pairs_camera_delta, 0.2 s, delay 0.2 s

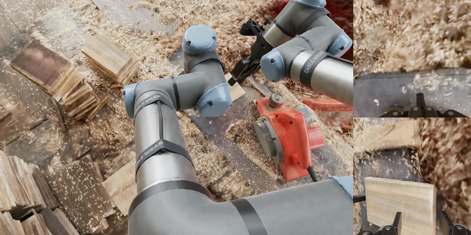R 195 -120 889, -48 59 65, 68 -21 70, 52. L 65 -35 865, 5 43 90, -55 -74 39, 0. Camera 811, 0 -37 -93

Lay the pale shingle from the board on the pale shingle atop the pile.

R: position x=-8 y=+6 z=-1 rotation rx=-0.2 ry=+0.1 rz=-0.1 grip=-1 | L: position x=+7 y=-4 z=+1
